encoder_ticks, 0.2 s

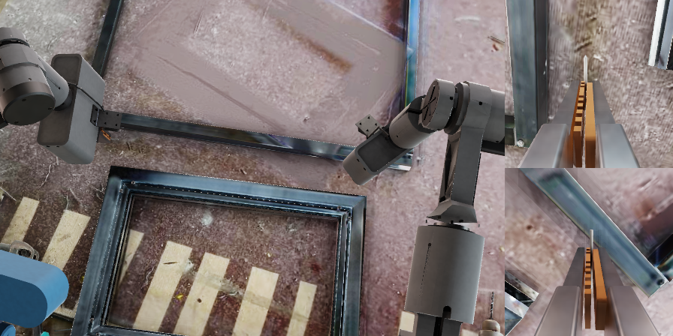R joints -122 -79 15 -84 91 -48, 585 -347 50, 20 11 -97, 78 -61 9, 1. L joints -61 107 -28 -101 88 32, 502 78 49, 15 -16 -98, -97 -20 -12, 1. Camera 120 -267 960, 40 10 -91, 27 -96 1
665,1147,2215,1093,3079,1502,1,1348,3270,1732,897,3053,2417,1

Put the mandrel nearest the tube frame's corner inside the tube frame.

658,1113,2177,1077,3024,1649,1,1369,3279,1719,950,2939,2245,0
